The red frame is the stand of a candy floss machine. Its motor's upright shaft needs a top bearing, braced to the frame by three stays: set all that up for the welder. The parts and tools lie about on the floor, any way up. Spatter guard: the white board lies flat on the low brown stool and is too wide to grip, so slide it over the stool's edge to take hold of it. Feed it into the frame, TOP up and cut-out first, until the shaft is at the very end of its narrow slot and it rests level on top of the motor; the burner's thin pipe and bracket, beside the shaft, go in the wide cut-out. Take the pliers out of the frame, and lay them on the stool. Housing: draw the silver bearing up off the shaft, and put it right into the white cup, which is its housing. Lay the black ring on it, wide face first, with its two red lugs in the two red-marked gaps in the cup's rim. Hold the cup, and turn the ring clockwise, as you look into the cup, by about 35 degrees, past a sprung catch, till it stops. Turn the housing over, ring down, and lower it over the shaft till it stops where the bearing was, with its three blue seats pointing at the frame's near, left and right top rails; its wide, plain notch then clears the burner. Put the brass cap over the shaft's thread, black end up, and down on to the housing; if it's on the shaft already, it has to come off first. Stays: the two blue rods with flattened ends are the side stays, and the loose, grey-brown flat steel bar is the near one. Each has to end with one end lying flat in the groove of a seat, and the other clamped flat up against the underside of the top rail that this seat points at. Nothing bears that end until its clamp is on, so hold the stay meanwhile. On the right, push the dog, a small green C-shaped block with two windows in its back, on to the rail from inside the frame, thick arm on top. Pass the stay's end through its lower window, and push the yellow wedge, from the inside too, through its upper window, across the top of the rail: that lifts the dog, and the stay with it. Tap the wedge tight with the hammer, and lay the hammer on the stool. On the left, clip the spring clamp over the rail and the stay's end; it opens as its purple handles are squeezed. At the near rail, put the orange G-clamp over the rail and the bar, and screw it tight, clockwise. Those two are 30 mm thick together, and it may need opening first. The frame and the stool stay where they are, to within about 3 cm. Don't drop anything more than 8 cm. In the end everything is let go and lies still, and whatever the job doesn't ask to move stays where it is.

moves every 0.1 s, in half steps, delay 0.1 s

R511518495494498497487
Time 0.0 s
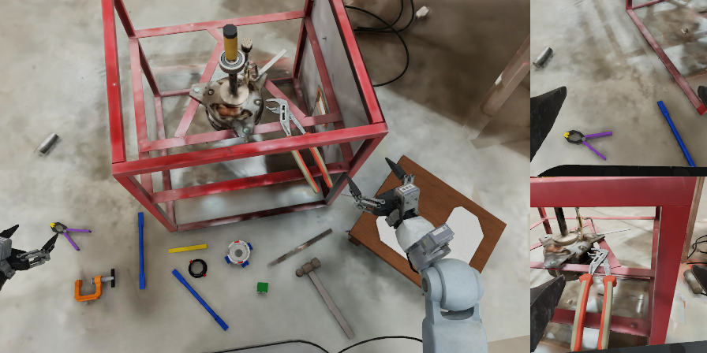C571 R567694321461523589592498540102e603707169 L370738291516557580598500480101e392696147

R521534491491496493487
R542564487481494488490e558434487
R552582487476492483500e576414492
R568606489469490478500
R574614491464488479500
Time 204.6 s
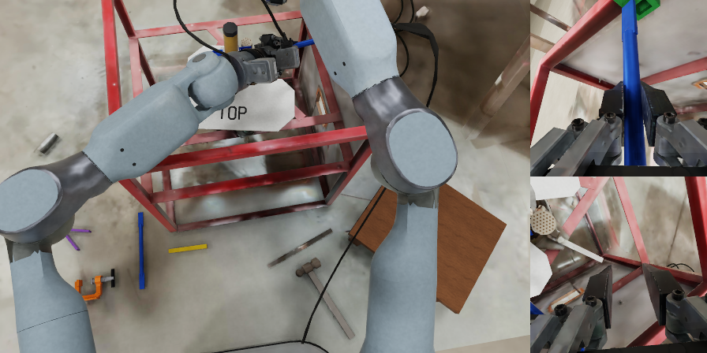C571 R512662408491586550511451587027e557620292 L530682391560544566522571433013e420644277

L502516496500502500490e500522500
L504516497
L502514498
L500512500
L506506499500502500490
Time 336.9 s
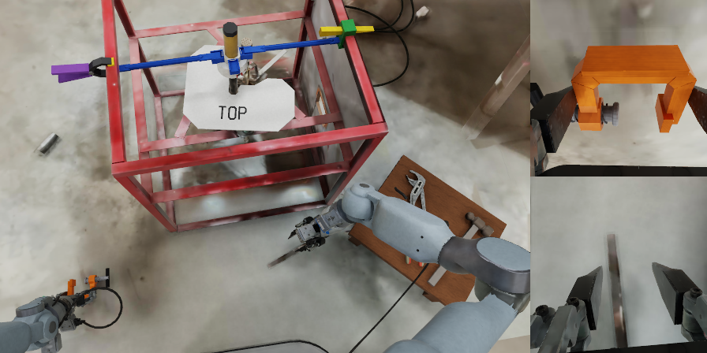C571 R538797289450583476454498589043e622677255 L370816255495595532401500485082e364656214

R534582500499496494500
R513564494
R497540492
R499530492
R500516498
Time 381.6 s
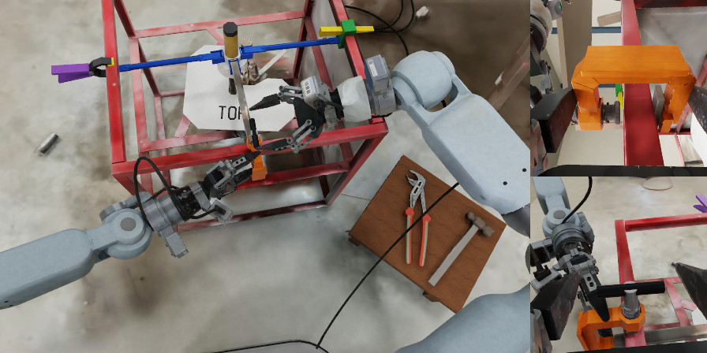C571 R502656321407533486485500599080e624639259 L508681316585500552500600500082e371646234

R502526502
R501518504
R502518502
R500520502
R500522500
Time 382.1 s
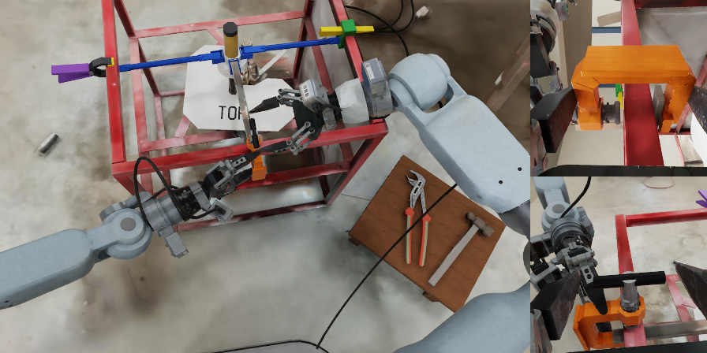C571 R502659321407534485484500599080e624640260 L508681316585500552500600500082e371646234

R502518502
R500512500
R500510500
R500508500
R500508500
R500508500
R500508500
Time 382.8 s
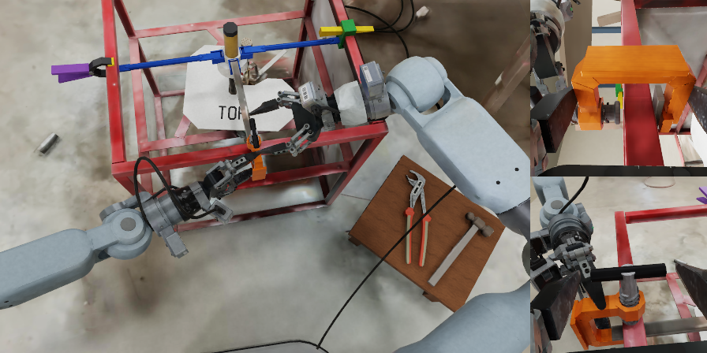C571 R502661322407534485484500599080e624640260 L508681316585500552500600500082e371646234

R500504500
hold
hold
hold
R500502500500500500460
R500502500500500500460
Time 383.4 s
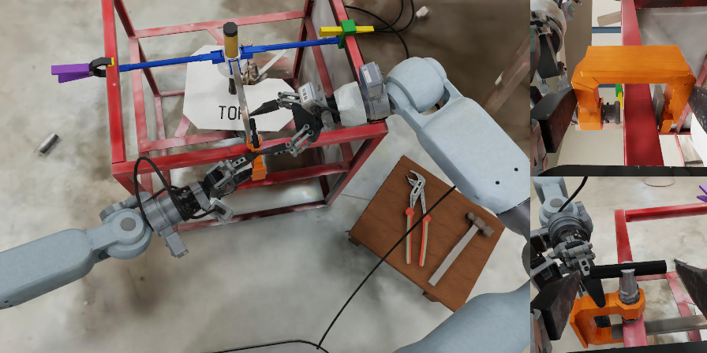C571 R502662322407534485484501599076e624640260 L508681316585500552500600500082e371646234

R500502500500500500460
R500500500500500500460
R500500500500500500460
R500500500500500500460
R500500502500516500490
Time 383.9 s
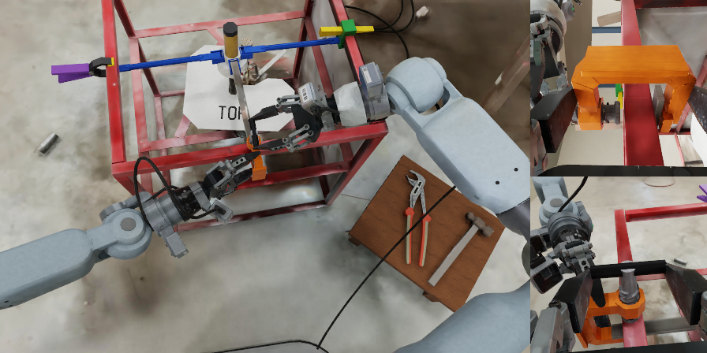C571 R502662322407534485484500599059e625640259 L508681316585500552500600500082e371646234

R500502502500532500490
R502502500500538500490
R500500498500538498490
R500502498500538498490
R500502498502538500490
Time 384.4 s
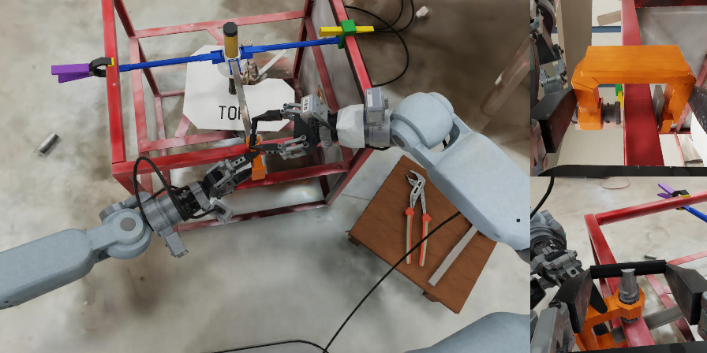C571 R502662323407534512513501599059e632643247 L508681316585500553500600500082e371646234

R500500498502538500490
R500502498500538498490
R500502498500538498490
R502500498500538498490
R502500498500538498490
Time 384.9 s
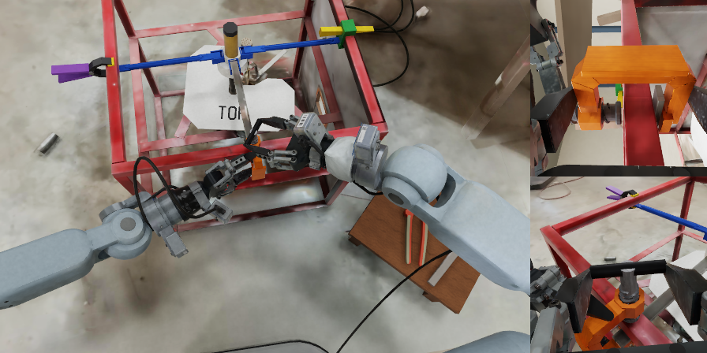C571 R502662323415534541544501590059e636645236 L508681316585500553500600500082e371646234

R502502498502538498490
R502502498502538498490
R500502498500538498490
R500500498500538498490
R502500500500536500490
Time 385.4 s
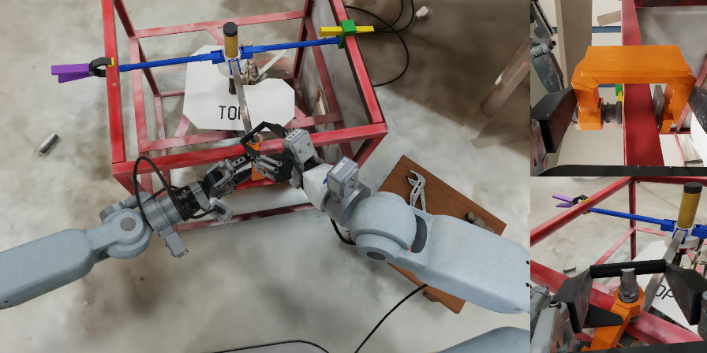C571 R502663324438534570575501566059e634643241 L508681316585500553500600500082e371646234

R502500500500536500490
R502502500500538498490
R500502500500538498490
R500500500500538498490
R502500500500538498490
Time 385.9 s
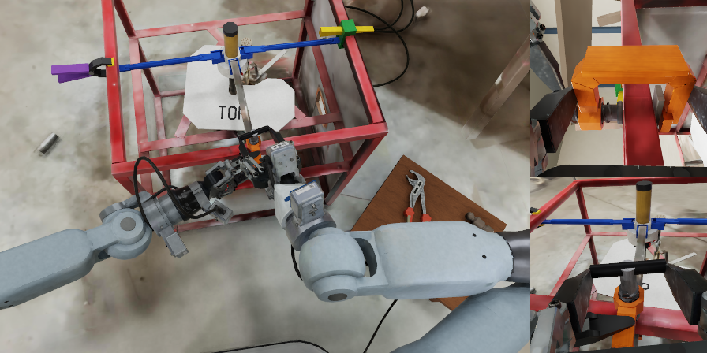C571 R503663324466534588593501536059e619634263 L508681316585500552500600500082e371646234

R500500502500538500490
R500500502500522498490
R503494504503506492490e464416485
hold
hold
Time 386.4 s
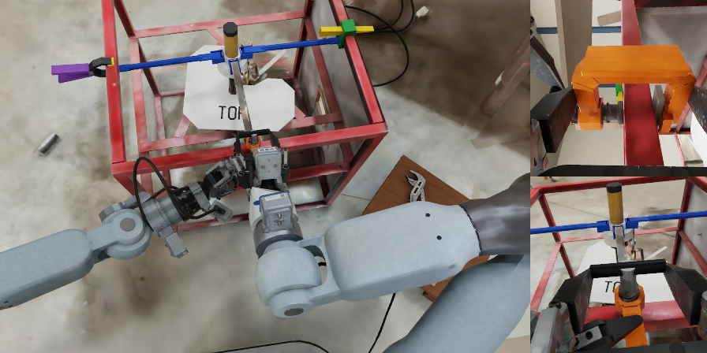C571 R503663324484534593599501517059e599611274 L508681316585500552500600500082e371646234

hold
R502500502500500500520
R502500500500500500520
R502486500500500500517e495460477
R500472500500500500506e496444465
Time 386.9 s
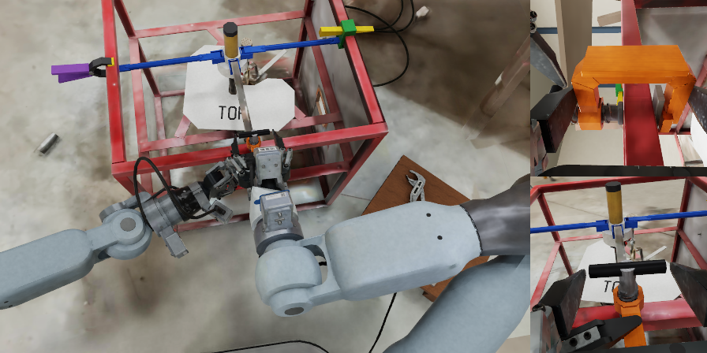C571 R504663324484535592599500517074e601611272 L508681316585500552500600500082e371646234

R498460504504486501500
R493470505504472501500
R501486504502466500500e607550423
R500496502500462500500e604564415
R504498501500464502500
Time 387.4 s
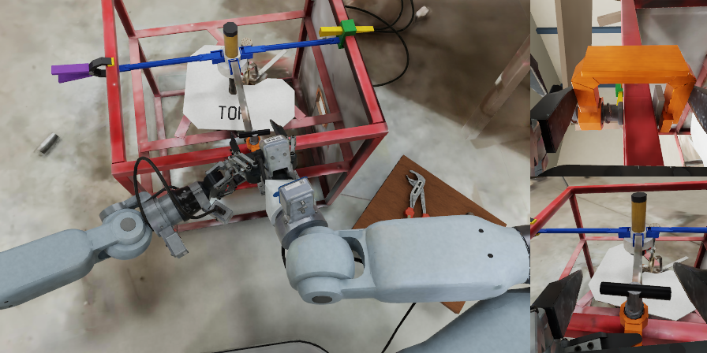C571 R501657325465534587593500538077e616613258 L508681316585500552500600500082e371646234

R504500501500464502500
R504500502500464500500
R507498505500464502500
R507496507500464502500
R507498509498466500500
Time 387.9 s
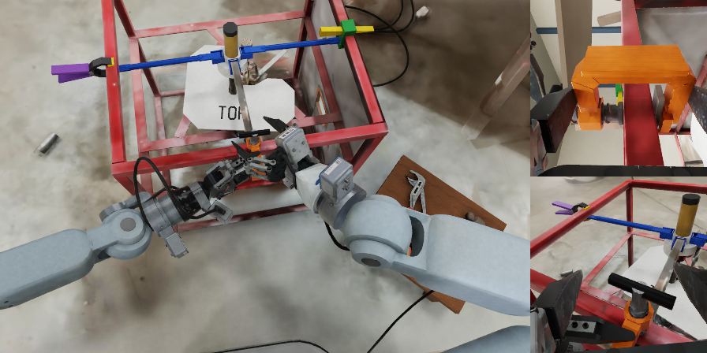C571 R500657323435534568572500569077e633631240 L508681316585500552500600500082e371646234

R507498509500466500500
R507498509500464502500
R507502507498464502500
R509502511500464500500
R507500511500464500500
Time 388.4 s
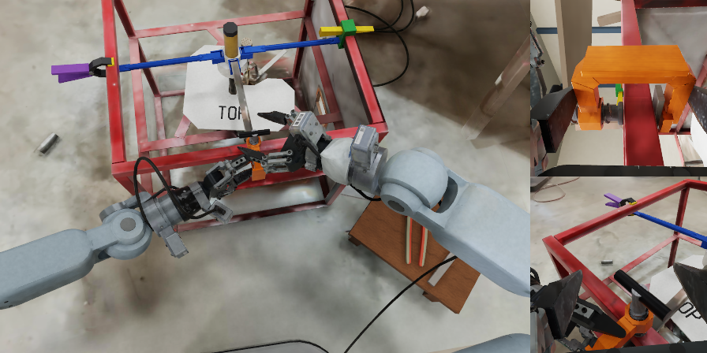C571 R500657322415534541543500590077e635635236 L508681316585500552500600500082e371646234

R507502511500464500500
R507502511500464500500
R507504511500464498500
R505504511500464498500
R505504511500464500500
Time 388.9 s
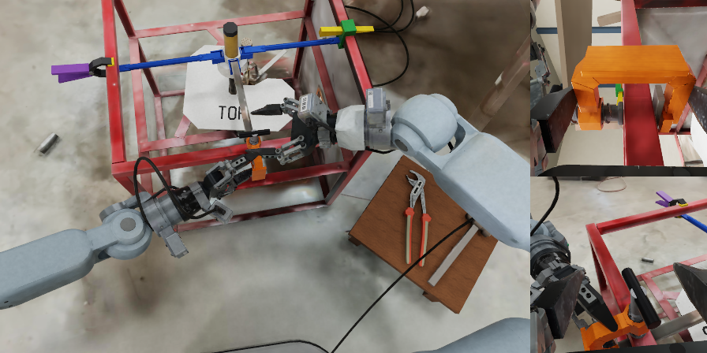C571 R500657321406534511512500599077e631630245 L508681316585500552500600500082e371646234

R505510511500466500500
R505516511500468498500
R503516510500482498500
R500516512e494514513
R499514504e504516502
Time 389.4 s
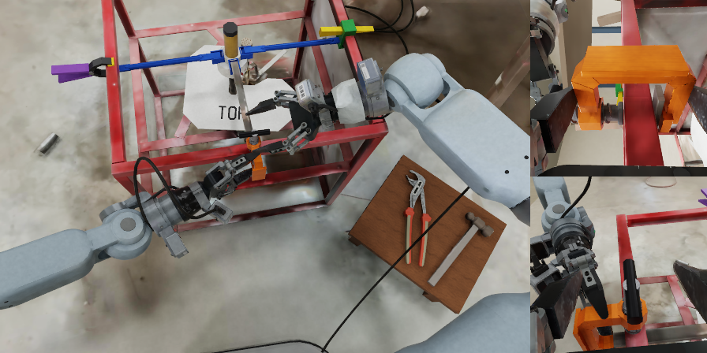C571 R500660321407534484483501599077e621625259 L508681316585500552500600500082e371646234

R500512500
R500514500
R500512500
R500506500
hold
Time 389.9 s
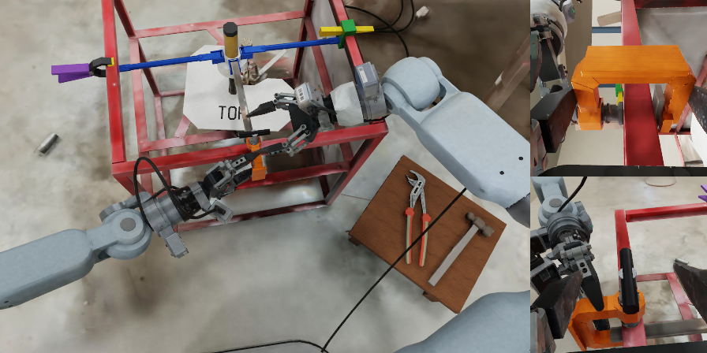C571 R500663322407534484483501599077e621627260 L508681316585500552500600500082e371646234

hold
hold
R500502498502500500460
R500502498502500500460
R498500498500500500460
R498500500500500500460
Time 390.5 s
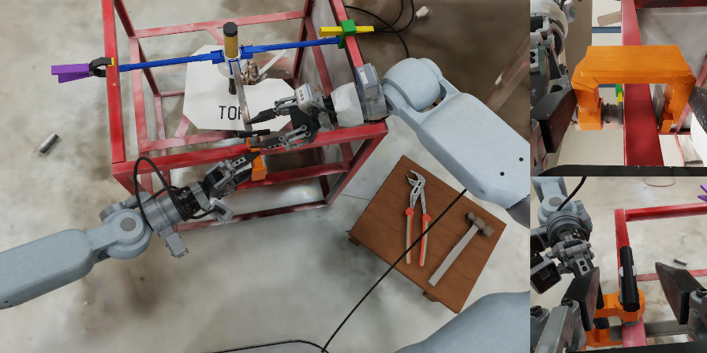C571 R501663322407534484483500599049e621627260 L508681316585500552500600500082e371646234

R498500500500500500463
R498500500500500500477
R498500500500500500488
R498500500500500500488
R500500500500500500488
R500500502500516500490
R499500504500532500490
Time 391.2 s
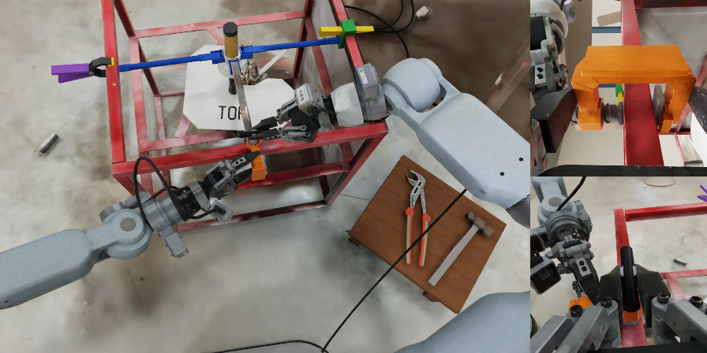C571 R500663322407534486486500599013e622628258 L508681316585500553500600500082e371646234

R500500498500538500490
R500500498500538500490
R500500498500538500490
R500500498500538500490
R500500498500538500490
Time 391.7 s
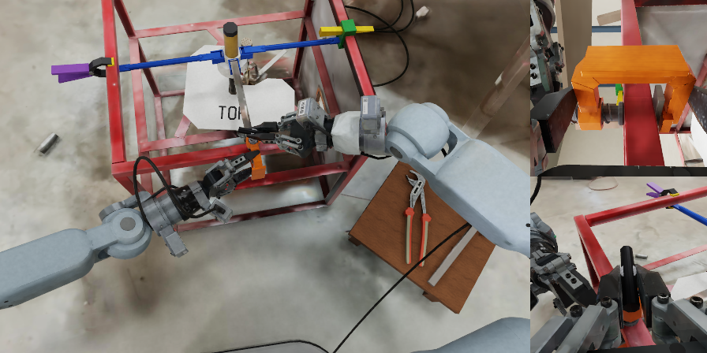C571 R500663323407534515517501599013e631632245 L508681317585500553500600500082e371646234

R500500498502538500490
R500500498502536500490
R500500498500536500490
R500500498500538498490
R500500498502538498490
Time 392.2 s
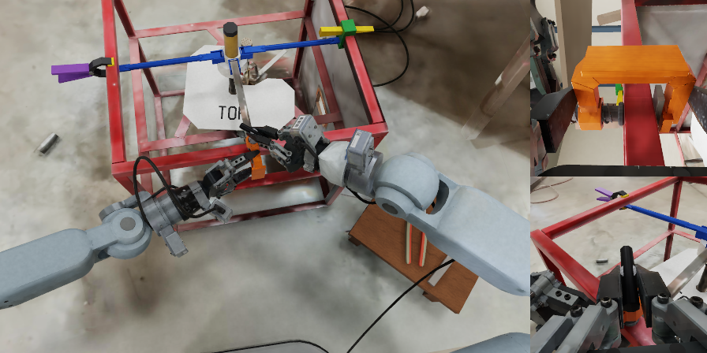C571 R501663324420534550553501585013e635637236 L508681317585500553500600500082e371646234

R502500496502538498490
R502502498500536498490
R500502498500536498490
R502502500500538500490
R502502498500538500490
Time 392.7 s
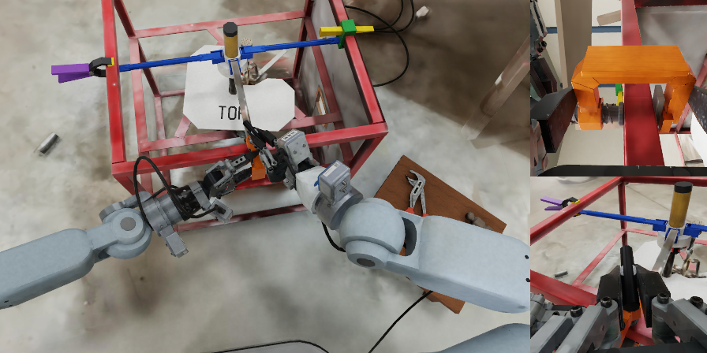C571 R502663325443534575580501561013e631631244 L508681317585500553500600500082e371646234

R502502498500536498490
R502502500500536498490e419448596
R502500500500538498490e401446596
R502502500500538500490
R504502501500538500490
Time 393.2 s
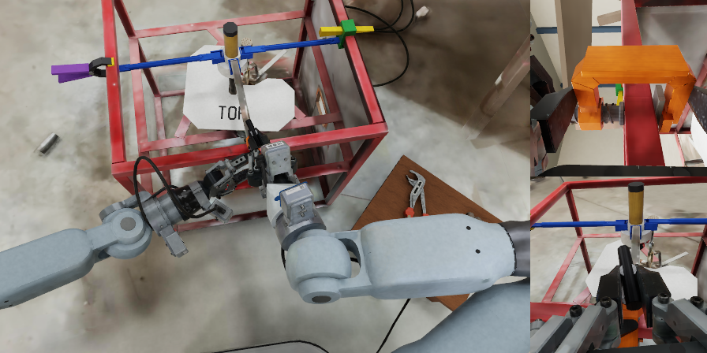C571 R503663325472533590595500530014e613617265 L508681317585500553500600500082e371646234

R502502500498524500490e421448534
R500500500498508500490e471468502
hold
hold
hold
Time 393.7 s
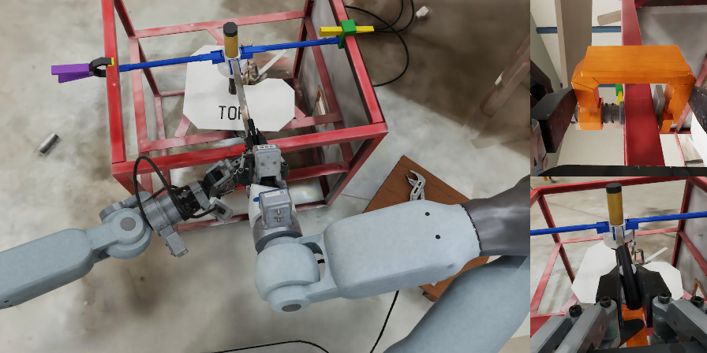C571 R503663326484534593599501516014e598608272 L508681317585500553500600500082e371646234

hold
R502502500500500500540
R502500500500500500540
R500486500500500500540e495460475
R500472500500500500540e497444463
R498460502504484499527
R498468500504470501515
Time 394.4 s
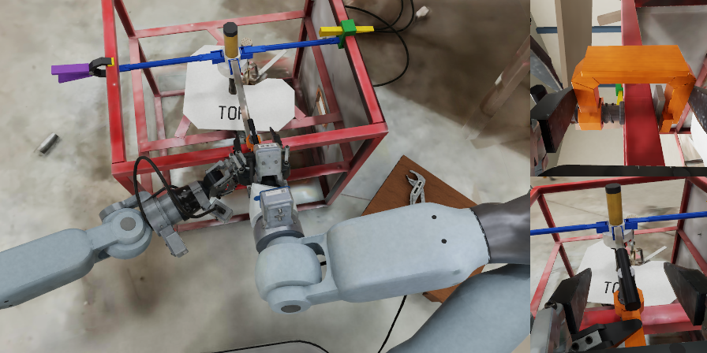C571 R503661325482535592598500519068e601604267 L508681317585500553500600500082e371646234

R505484495502466502500
R503492492500464500500e608566415
R505496495500462500500e598578410
R506496499500462500500
R508500503498464502500
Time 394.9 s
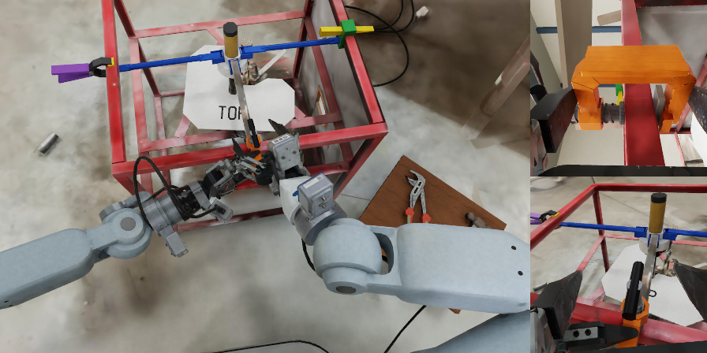C571 R501658323452534581586499551078e625619248 L508681317585500553500600500082e371646234

R507496507500466502500
R509498509500466502500
R509498509500464502500
R511498511500464500500
R511500511498464500500
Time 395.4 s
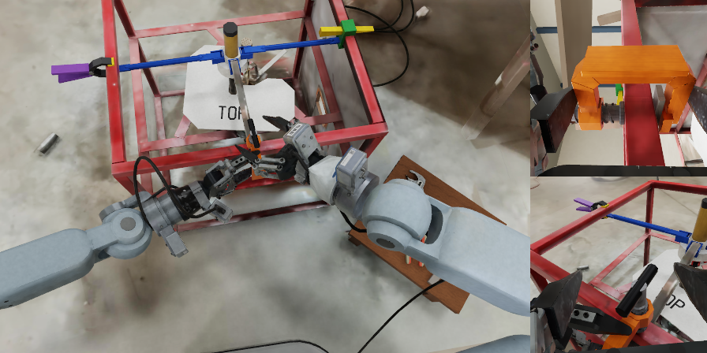C571 R500657322428533561565500576078e636634234 L508681317585500553500600500082e371646234

R509500511498466500500
R510502513500466500500
R507502509500464500500
R508504513498464500500
R508502513498464500500
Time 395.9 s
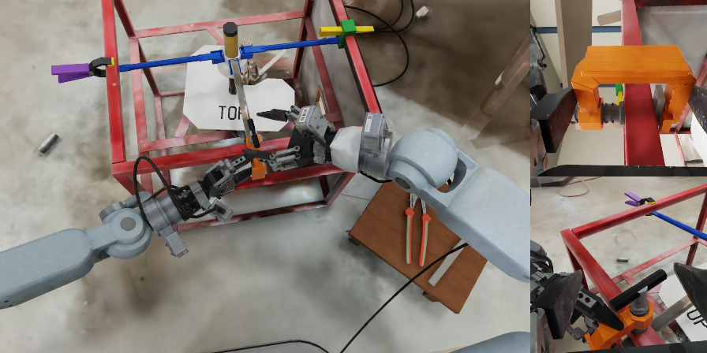C571 R500657321410534528530500595078e634633238 L508681317585500553500600500082e371646234

R508504513500464500500
R508504513500464498500
R508508513500464498500
R506510515500466500500e459488565
R506516513500468498500
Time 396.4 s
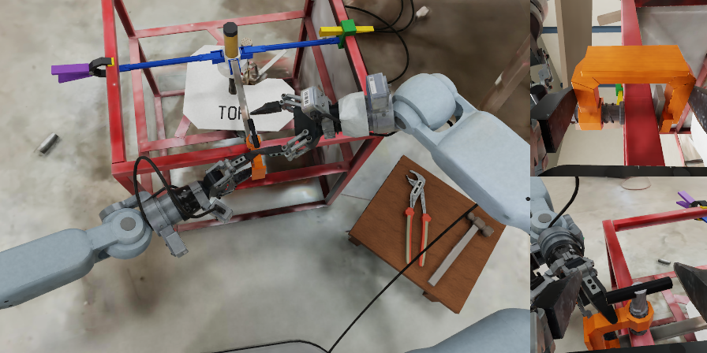C571 R501657320406534498497500600078e626625251 L508681317585500553500600500082e371646234

R504516513500484500500
R502516512
R502516502
R502514500
R502516500
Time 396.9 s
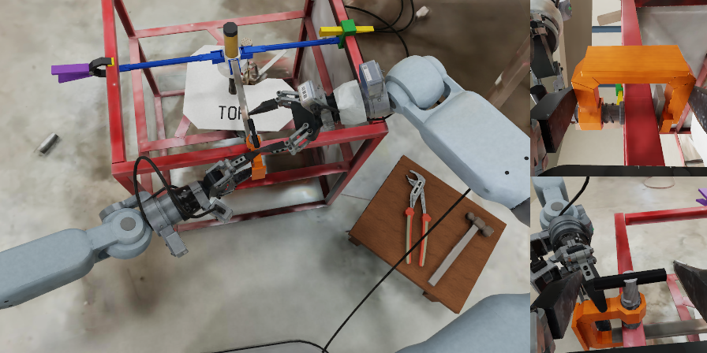C571 R501661322407534485484500599078e621625259 L508681317585500553500600500082e371646234

R502514500
R502508498
R502504498
hold
hold
R502502500500500498460
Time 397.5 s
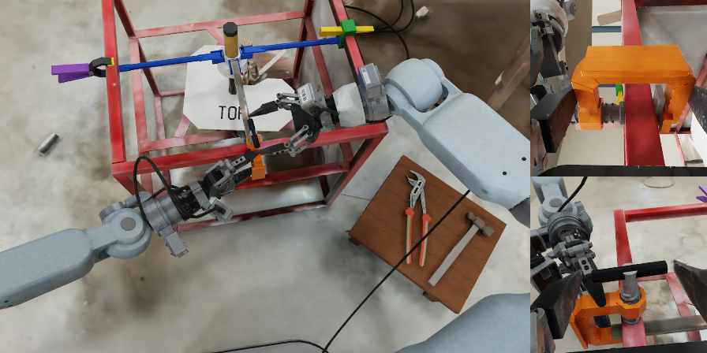C571 R501663322407534485484500599078e621625259 L508681317585500553500600500082e371646234

R500502500500500498460
R500502500500500500460
R500500498500498500460
R500500498500498500460
R500500498500498500460
